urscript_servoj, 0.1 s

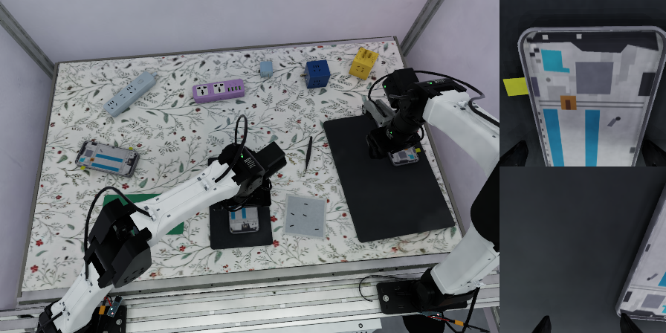R joints 5 113 85 -64 0 -12, 357 -369 60, -3 -2 -100, 30 -96 1, 54. L joints -57 141 123 -74 -1 -57, 261 11 21, 0 5 -100, 0 -100 -5, 92. Camera 62 1 790, 36 -2 -93, -8 -100 0
servoj([0.0925, 1.9760, 1.4864, -1.1256, 0.0085, -0.2105]) # right
rq_move(107) # right
servoj([-0.9881, 2.4671, 2.1511, -1.2945, -0.0238, -0.9880]) # left
rq_move(4) # left

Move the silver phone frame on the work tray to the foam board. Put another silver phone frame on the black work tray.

servoj([0.3238, 1.8660, 1.3547, -1.0873, 0.0077, -0.1798]) # right
rq_move(203) # right
servoj([-0.9612, 2.3484, 2.0627, -1.2995, -0.0039, -0.8828]) # left
rq_move(0) # left
